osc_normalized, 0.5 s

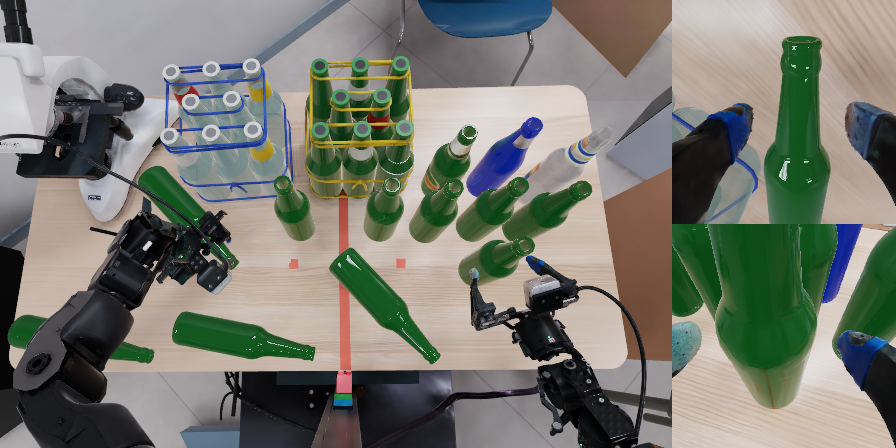R 259 -267 147, 89 23 -40, 25 -97 0, 92. L 310 243 68, 8 -22 -97, -68 70 -21, 58. Camera 155 -4 873, 25 2 -97, -1 -100 -2

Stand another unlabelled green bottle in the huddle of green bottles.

[-0.212, -0.064, 0.037, -0.001, -0.002, 0.000, -0.99, 0.010, -0.034, -0.157, 0.003, 0.002, 0.002, -0.25]
